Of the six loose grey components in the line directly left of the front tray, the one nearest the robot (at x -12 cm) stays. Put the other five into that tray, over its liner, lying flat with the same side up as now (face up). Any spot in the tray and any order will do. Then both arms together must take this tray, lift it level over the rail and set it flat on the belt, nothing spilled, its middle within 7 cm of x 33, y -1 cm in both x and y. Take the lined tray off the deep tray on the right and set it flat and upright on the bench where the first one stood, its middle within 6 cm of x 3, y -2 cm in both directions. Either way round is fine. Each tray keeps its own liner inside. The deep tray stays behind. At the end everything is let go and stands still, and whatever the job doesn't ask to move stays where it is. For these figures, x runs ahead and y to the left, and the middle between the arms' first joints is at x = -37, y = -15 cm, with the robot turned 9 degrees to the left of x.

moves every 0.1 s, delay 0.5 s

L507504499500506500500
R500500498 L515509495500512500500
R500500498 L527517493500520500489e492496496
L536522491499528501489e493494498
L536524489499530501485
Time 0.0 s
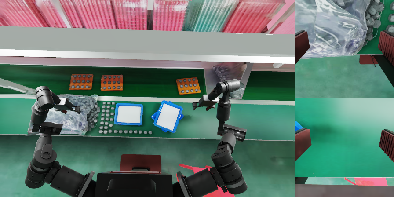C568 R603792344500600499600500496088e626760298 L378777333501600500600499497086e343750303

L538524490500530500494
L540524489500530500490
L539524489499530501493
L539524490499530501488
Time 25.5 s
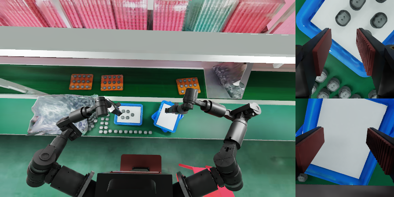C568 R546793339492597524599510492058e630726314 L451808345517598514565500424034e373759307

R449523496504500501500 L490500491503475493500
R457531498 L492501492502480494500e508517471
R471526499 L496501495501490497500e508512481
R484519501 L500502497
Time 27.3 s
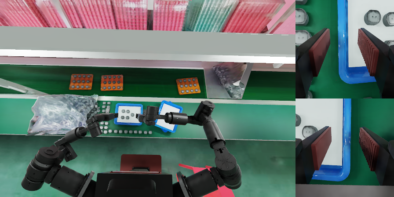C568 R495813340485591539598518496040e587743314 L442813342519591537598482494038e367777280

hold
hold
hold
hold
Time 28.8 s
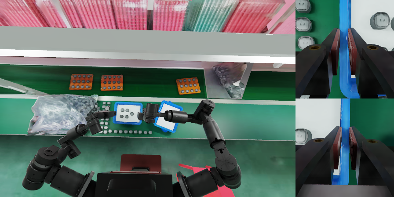C568 R494805342485591538598518495011e586740316 L442805345517592536598483495010e373775286

R520503556 L518501555
R520503556 L518501555
R520502555500500500490e503499501 L518501555
R520503555e498499501 L518501555
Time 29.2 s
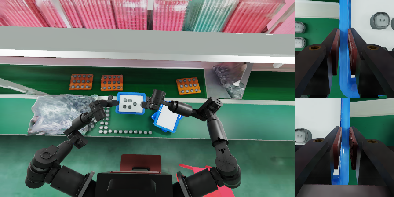C568 R501797360485591539598518496011e591735319 L449797363518591537598483496011e383768299

R518511552 L518508552500499500491
R517518548 L517516548
R511534529 L510531529
R505546511 L504544511
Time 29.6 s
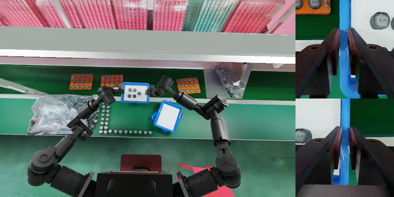C568 R509798383485591539598518496011e596732321 L458798386517591537598483496011e390759309

R502540501 L501539502
R501529499 L499529499
R501518499 L499518500
R501512500e496509496 L500512500
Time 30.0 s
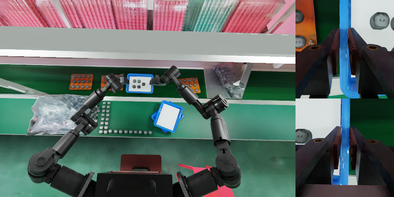C568 R517803405484591539598518497011e595732321 L465804406518591537598482496010e398749316

R500506500500499500524e497507497 L500506500500499500525
R500503499500499499524 L499501500500499500525
R501500500500500499521 L499500500500500500521e495498502
R500500500500500500506 L500500500500500500505e495498502
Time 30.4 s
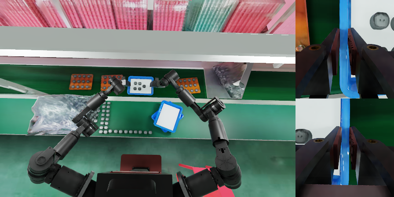C568 R518817406485591539598518496011e593737318 L466818408518591537598482497010e400752314

hold
hold
hold
R501492498 L499495498
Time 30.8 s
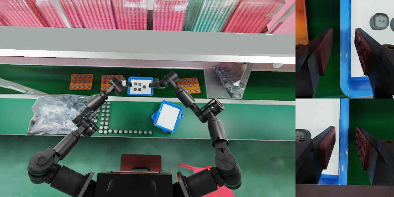C568 R518820406485591539598517497031e592739318 L465820408517591537598483497031e400753313

R502484497 L499490496
R504468493 L496479491
R506454490 L494469487
R512454485 L489465484
R519461481 L485464481
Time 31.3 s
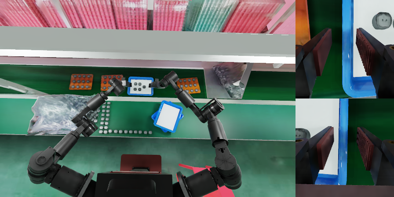C568 R518820405485591539598517497033e593739318 L465820408517591537599483496033e399752314

R521475481498487499500 L477471479
R521487481496474499500e532496498 L471478478
R527493478494472499500e535498496 L466484476
R530496474494472499500 L464486476
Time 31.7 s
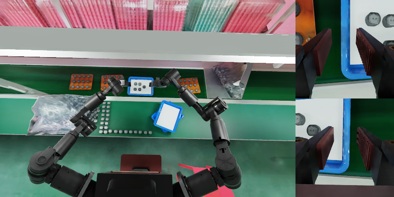C568 R519806401485591538598517497033e597735319 L463810404517591537599483496033e396752314

R534500470494471499500 L464488476
R537502468494471499500 L464488476
R538502468494471499505 L464488476
R538502468494471499505 L464488476
